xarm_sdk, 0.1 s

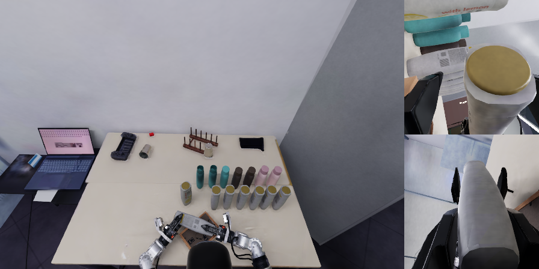R 242 8 120, 37 93 -1, 27 -12 -96, 39. L 291 106 114, 72 -65 26, -25 11 96, 72. Camera -43 44 1009, 69 -4 -72, -4 -100 2
right.set_servo_cartesian([242.3, 8.0, 119.9, -90.8, -16.9, -21.3])
right.set_gripper_position(398)
left.set_servo_cartesian([290.8, 105.8, 114.0, 74.8, -5.2, 49.2])
left.set_gripper_position(744)

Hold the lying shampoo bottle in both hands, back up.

right.set_servo_cartesian([242.3, 8.0, 119.9, -90.6, -16.9, -21.3])
right.set_gripper_position(159)
left.set_servo_cartesian([291.9, 106.7, 120.8, 74.7, -5.2, 48.7])
left.set_gripper_position(577)
